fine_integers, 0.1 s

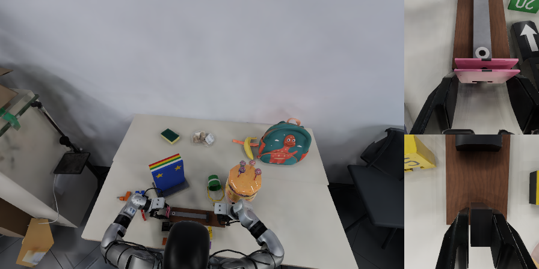R 254 -133 31, 1 43 -90, 100 -1 0, 14. L 258 132 25, -2 -77 -64, -100 2 1, 45. Camera -78 -38 1030, 64 3 -77, 8 -100 3
25408,-13330,3078,-19899,-19667,-4463,1399,25772,13225,2457,16814,-17046,7847,4476

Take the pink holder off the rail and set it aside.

25408,-13333,3079,-19904,-19664,-4463,0,25750,14258,2475,16937,-16917,7896,4024
